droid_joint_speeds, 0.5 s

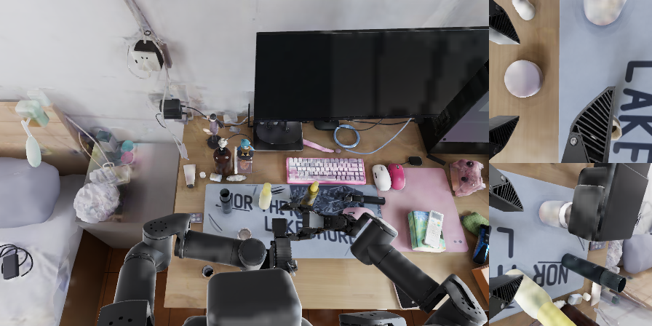R joints -13 -62 39 -111 -17 6 41, 398 -118 115, 20 76 -62, 97 -7 23, 79. L joints -60 10 -99 -106 143 -9 87, 242 -103 56, 1 -1 -100, 0 -100 1, 86. Camera 38 7 1233, 46 0 -89, 1 -100 0

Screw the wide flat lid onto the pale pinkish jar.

[0.00, 0.00, 0.00, 0.00, 0.00, -0.01, 0.00, 0.27, -0.06, -0.06, -0.22, 0.15, 0.06, -0.04, -0.24, 0.23]
